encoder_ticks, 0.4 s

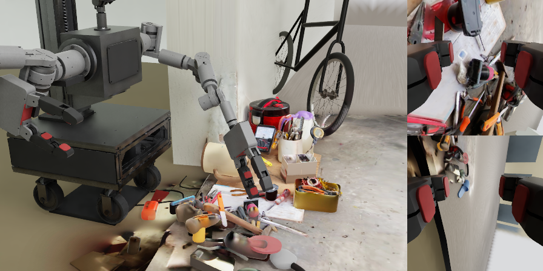R joints -24 -20 38 115 -141 -122 -142, 171 -498 411, 93 2 -36, 36 2 93, 106. L joints 11 91 29 -56 -65 25 -131, 684 10 59, 51 -39 -76, 52 -57 64, 106. Camera 1026 -1619 904, -32 88 -34, 94 34 0
1775,1817,2482,3351,447,656,430,106,2175,3078,2379,1410,1309,2335,563,106

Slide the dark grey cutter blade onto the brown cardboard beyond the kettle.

1775,1817,2482,3351,447,656,430,106,2175,3045,2378,1424,1233,2294,648,106
